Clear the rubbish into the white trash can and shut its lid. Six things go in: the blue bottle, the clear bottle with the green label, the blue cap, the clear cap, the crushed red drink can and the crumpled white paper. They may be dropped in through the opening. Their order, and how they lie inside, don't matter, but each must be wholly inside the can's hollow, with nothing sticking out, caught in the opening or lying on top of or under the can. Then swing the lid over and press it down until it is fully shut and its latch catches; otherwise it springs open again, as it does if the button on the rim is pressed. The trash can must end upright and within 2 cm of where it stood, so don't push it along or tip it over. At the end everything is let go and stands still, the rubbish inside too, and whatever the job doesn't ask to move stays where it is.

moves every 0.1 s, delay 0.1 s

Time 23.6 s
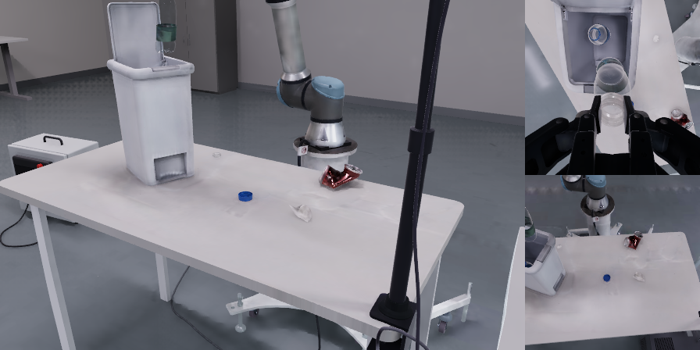C523 R434506585494600497418493443025

R494500507
hold
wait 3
R499506499
R495520497501501499490
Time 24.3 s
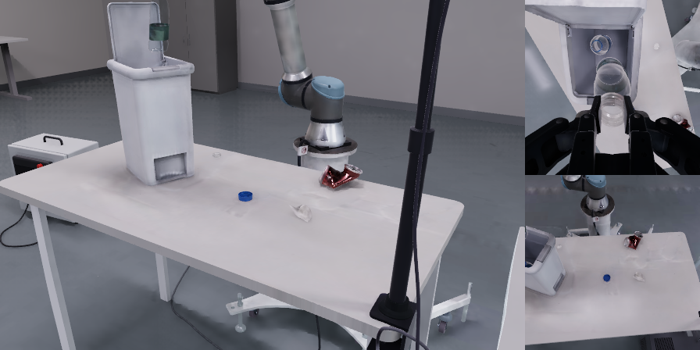C523 R430506589494600497418493444025

R491541495502501499490
R490559495503501499490
R492572497504500499490
R496577501504500499490
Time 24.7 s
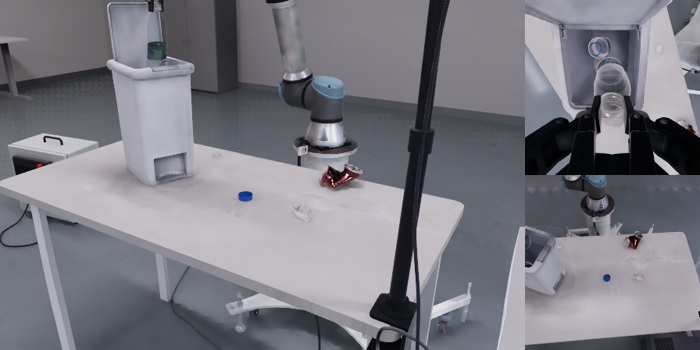C523 R427522588495600500417496444025

R501574504503500499490
R504563506502500499490
R504541505
R502518503
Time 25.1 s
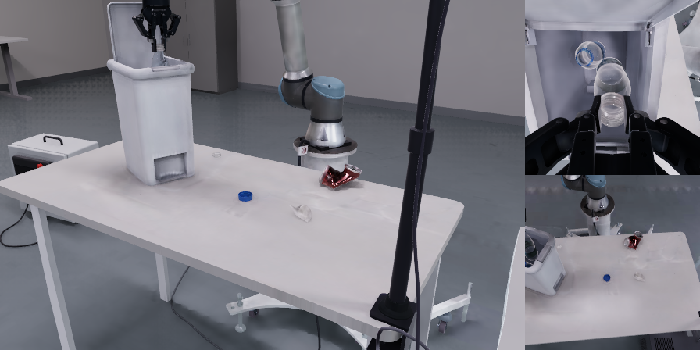C523 R427548589497600504417500444025

R501503501
hold
hold
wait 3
R500497500501500500540
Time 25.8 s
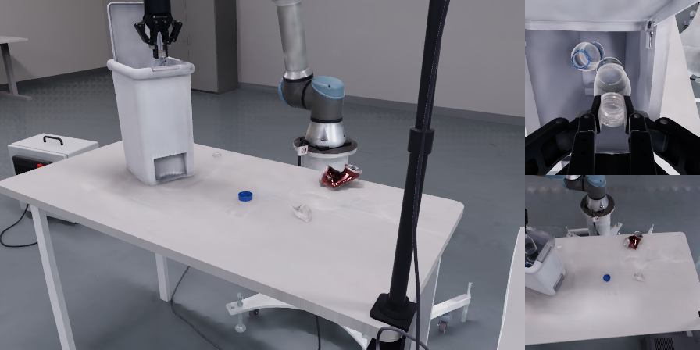C523 R428550590497600504417500444025

R500495500501500500540
R500495500500500500540
R500499499500500500540
R500501499500500500540
